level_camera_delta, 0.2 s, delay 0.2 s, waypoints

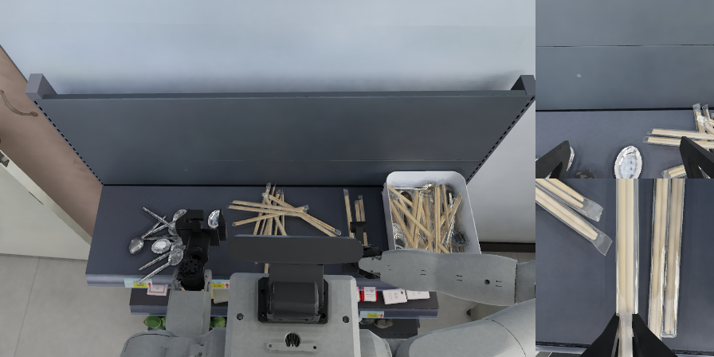R 227 1285 408, -2 93 36, 100 0 4, 9. L -203 1179 507, 4 32 95, 100 -2 -4, 89. Camera 1330, -2 89 46, 100 2 0

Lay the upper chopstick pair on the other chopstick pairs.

R510514502501502500491
